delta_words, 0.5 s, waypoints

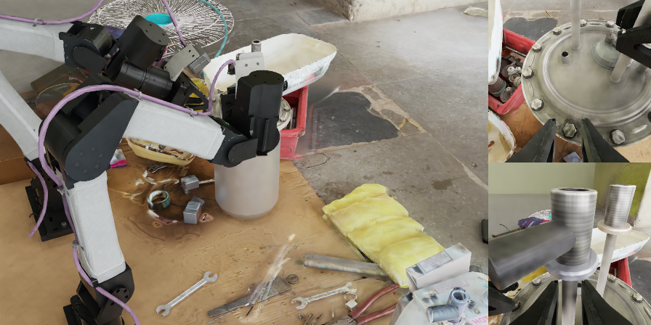R -7 561 1034, -19 5 98, 98 -4 19, 17. L -83 598 1054, 76 55 34, 39 3 -92, 19. Camera 859, 0 58 82, 100 0 0

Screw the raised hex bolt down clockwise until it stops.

R left 5 away 3 ccw 2 tipright 1 close 17 L right 3 down 2 away 3 tipnear 1 ccw 14 tipright 1 open 1
